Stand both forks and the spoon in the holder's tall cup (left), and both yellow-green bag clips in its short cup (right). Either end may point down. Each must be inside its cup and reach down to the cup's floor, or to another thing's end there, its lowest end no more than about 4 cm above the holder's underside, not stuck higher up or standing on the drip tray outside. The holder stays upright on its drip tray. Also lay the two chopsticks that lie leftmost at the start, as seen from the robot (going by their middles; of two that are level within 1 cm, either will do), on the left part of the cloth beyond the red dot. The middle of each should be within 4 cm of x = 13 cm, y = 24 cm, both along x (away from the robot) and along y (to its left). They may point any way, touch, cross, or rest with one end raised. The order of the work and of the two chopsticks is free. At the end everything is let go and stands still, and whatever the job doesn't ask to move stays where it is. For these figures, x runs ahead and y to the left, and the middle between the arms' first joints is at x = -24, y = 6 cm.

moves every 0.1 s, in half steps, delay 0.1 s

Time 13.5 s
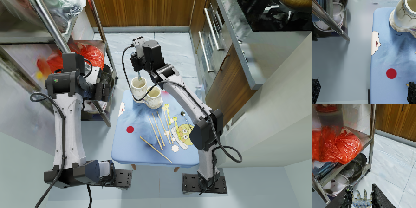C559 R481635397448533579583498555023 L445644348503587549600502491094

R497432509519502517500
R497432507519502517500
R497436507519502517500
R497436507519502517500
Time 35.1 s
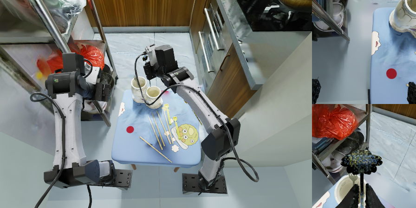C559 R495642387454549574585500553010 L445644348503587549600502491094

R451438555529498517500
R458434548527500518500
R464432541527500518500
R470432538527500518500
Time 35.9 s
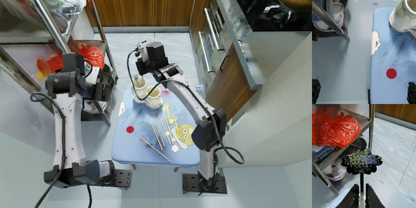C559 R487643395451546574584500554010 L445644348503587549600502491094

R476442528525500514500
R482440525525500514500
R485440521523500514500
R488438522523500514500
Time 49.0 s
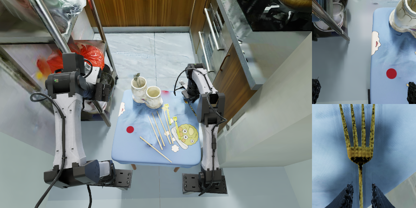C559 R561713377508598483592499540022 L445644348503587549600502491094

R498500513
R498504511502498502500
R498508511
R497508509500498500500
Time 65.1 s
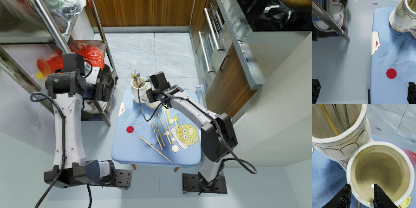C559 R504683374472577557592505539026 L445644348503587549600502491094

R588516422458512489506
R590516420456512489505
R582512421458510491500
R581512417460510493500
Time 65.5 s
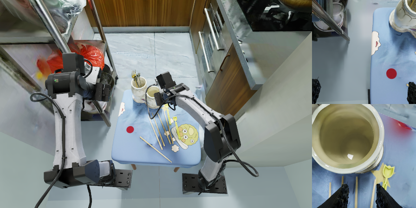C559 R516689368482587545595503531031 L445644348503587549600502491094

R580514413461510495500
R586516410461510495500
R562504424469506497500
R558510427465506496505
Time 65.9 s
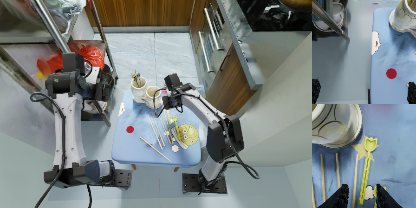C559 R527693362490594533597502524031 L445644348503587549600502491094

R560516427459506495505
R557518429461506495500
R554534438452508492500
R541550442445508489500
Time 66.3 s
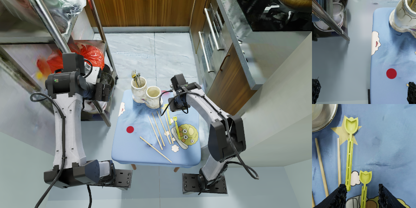C559 R535696358494597524598501518035 L445644348503587549600502491094

R530544450450506492500
R516532463463504496500
R503514471475504498500
R497510480480502501500
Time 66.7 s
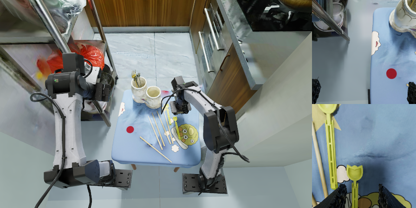C559 R539705356500600508599499515035 L445644348503587549600502491094

R495512481482502501500
R495510483482504501500
R493504485486504502500
R492502487488504502500
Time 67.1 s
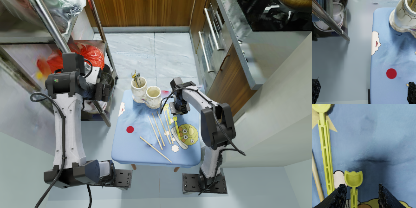C559 R539709356501600504599499515035 L445644348503587549600502491094

R492502487488504502500
R490504490488504502500
R488502490488502502500
R490494490490502504500
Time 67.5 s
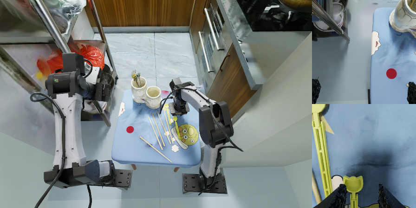C559 R539712356502600502599498514035 L445644348503587549600502491094

R492488487490502504500
R492486487492502503500
R494486487492502503500
R493486485490502504500
R493486485490502504500
R493486485490502504500
R493486485490502504500
R493486485490502504500
R493486485490502504500
R493488485490502504500
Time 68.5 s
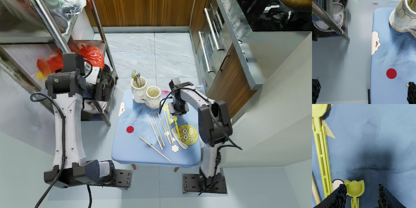C559 R538713357501600502599498514035 L445644348503587549600502491094

R493488485490502504500
R495490481490502504500
R496494478488502502500
R496494478488502502500
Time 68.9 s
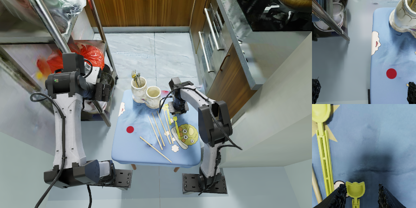C559 R538712358501600503599499514035 L445644348503587549600502491094

R496494478488502502500
R496492478488502502500
R496492478488502502500
R498494476488500502500
R501496471488500500500
R501498471488500500500
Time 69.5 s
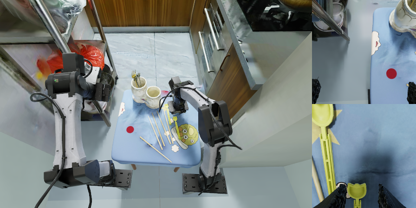C559 R537711359500600504599499513035 L445644348503587549600502491094

R501498471488500500500
R501498471488500500500
R501498471488500500500
R501498471488500500500
R501498473488500500500
R503496479490500500500
R502496486494500501500
R501496492
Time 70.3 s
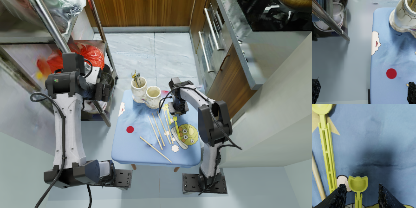C559 R537711356500600500599500514035 L445644348503587549600502491094

R501496496
R501496496
R501496496
R501502492498500498500
R500508490496500499500
R500512486494500499500
R501516484493500497500
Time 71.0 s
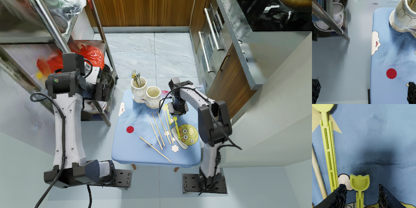C559 R537711356500600499599501514035 L445644348503587549600502491094

R503520483491500497500
R503526481489500498500
R504530479489500496500
R504528479489500496500
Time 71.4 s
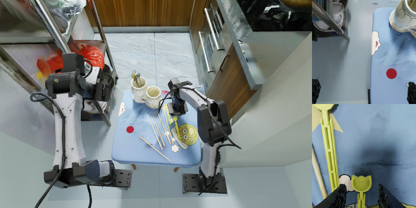C559 R536713355500600498599500514035 L445644348503587549600502491094

R504528479489500496500
R506530479489500496500
R507528481489502496500
R509530480489502496500
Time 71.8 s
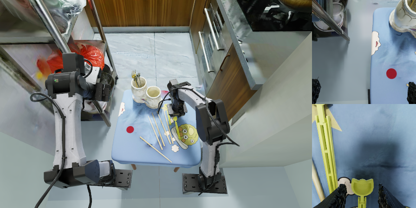C559 R536715355501600495599500514035 L445644348503587549600502491094

R509530480489500496500
R507528481489500496500
R509528480489500496500
R509530480489500496500
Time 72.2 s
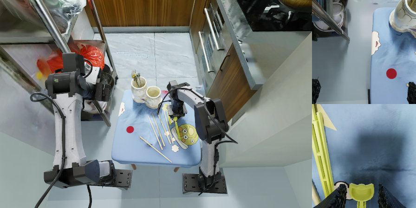C559 R536717354502600493599499514035 L445644348503587549600502491094

R500500500500500500500
hold
R502498500
hold
R502496500
R502496500
R502496500500500500494
R502496500500500500494
R502496500500500500488
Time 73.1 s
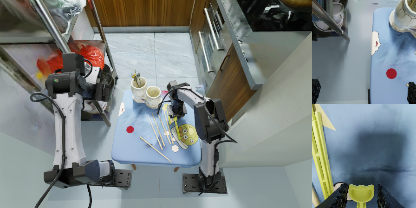C559 R536717354502600492599499514032 L445644348503587549600502491094

R502496500500500500488
R502496500500500500488
R502496500500500500488
R502496500500500500494
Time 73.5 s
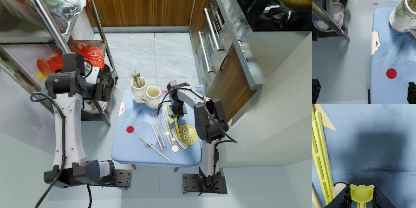C559 R536717354502600492599499514023 L445644348503587549600502491094

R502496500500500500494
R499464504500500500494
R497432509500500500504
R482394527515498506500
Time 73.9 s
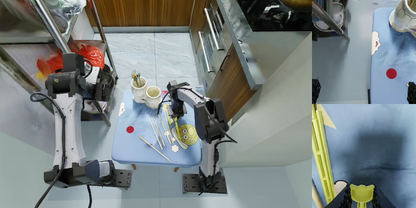C559 R536716354502600492599499514023 L445644348503587549600502491094

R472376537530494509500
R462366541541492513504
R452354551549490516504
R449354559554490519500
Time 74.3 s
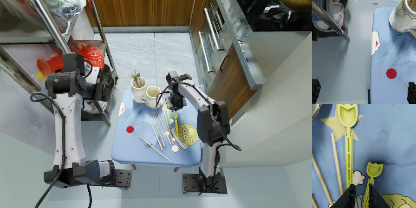C559 R532700361497600505599502516015 L445644348503587549600502491094

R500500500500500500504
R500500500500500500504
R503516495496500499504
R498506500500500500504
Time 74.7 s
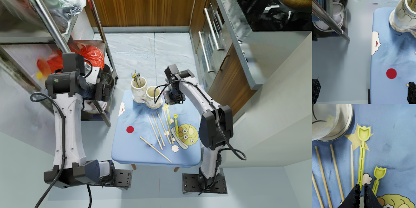C559 R529691364494599514598504518006 L445644348503587549600502491094

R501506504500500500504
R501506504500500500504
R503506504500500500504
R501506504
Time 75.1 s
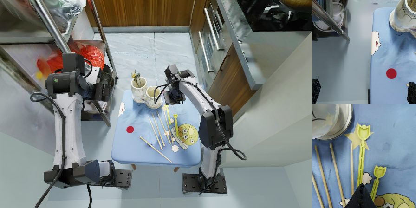C559 R529691363494599514598504518000 L445644348503587549600502491094

R501506506
R511522494494508499514
R523540482486514498511
R533562468473522499523
R539578457467526498516
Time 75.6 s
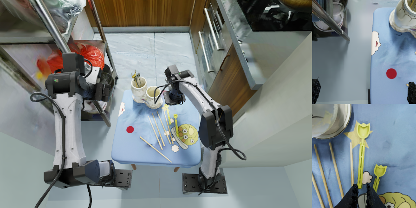C559 R529693362494599512599504516015 L445644348503587549600502491094

R536574461469526497509
R526570465473518497500
R519560468477512496500
R515556471479508496500
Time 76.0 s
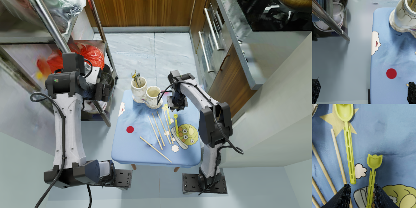C559 R534701357496600500600504506027 L445644348503587549600502491094

R518552473481508495500
R516546475483506497500
R516542477483506497500
R515540479485506496500
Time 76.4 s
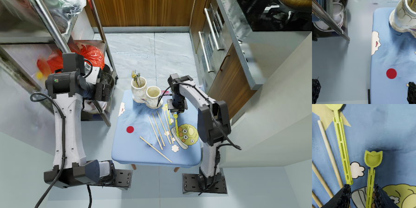C559 R535705355497600494600503504027 L445644348503587549600502491094

R515540479485504496500
R516540477485504496500
R515536479485504496500
R513532482487504496500
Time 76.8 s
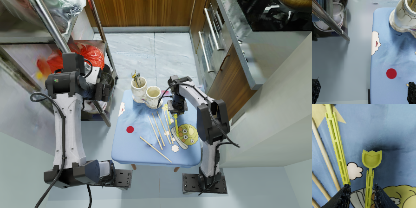C559 R535708354498600490600502503027 L445644348503587549600502491094

R511528484489504498500
R511522484489504498500
R511522484491504497500
R511522484491504497500
R512522486491504497500
R512520486491504497500
R512520486491504497500
R512520486491504497500
R512520486491504497500
R512520486491504497500
R510520486491502497500
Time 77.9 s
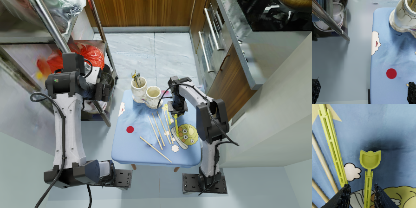C559 R536710353499599488600502502027 L445644348503587549600502491094

R507514491494502499500
R503506495
hold
hold
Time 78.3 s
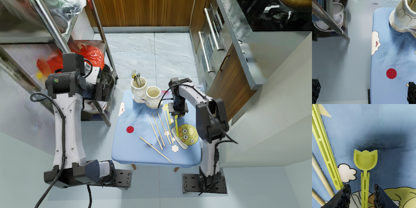C559 R537712352499599486600501501027 L445644348503587549600502491094

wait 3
R500506498
R500512500498498498500
R500518502
R501514504
R501514504498498498500
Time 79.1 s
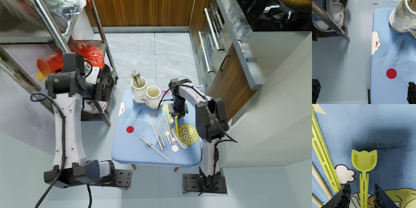C559 R537713351500599483600501501027 L445644348503587549600502491094

R501514504
R501516504498498498500
R501516504498498498500
R501516504498498498500
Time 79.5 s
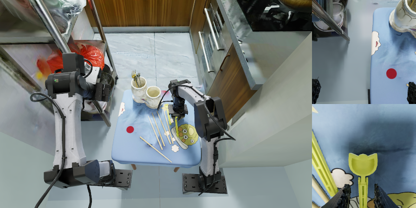C559 R537715350500598481600500501027 L445644348503587549600502491094

R501514504
R501514504498498498500
R500516502
R500518502498498498500
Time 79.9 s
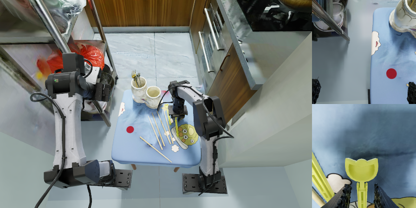C559 R538717350501598479600499501027 L445644348503587549600502491094

R500500500500500500500
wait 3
R500500500500500500494
R500500500500500500494
R500502500500500500488
R500500500500500500488
R500500500500500500490
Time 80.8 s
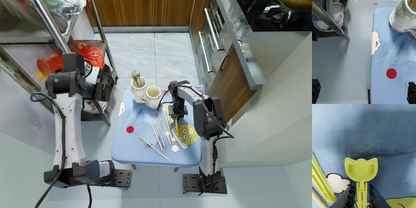C559 R538717350501598479600499501015 L445644348503587549600502491094

R498500500500500500493
R498500500500500500494
R498500500500500500495
R498500500500500500495
